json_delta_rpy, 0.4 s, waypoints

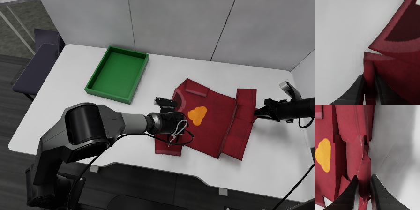R 373 -343 108, 18 52 -83, -10 -83 -55, 12. L 294 31 29, 32 30 -90, 11 -96 -28, 12. Camera 18 -21 708, 47 9 -88, 18 -98 0

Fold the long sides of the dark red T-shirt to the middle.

{"right": {"position": {"x": 0.7, "y": -29.6, "z": -30.9}, "rotation": {"roll": 4.5, "pitch": -2.9, "yaw": -0.4}, "grip": 0.00}, "left": {"position": {"x": 0.7, "y": -0.5, "z": 0.4}, "rotation": {"roll": -0.3, "pitch": -0.2, "yaw": -0.1}, "grip": 0.00}}
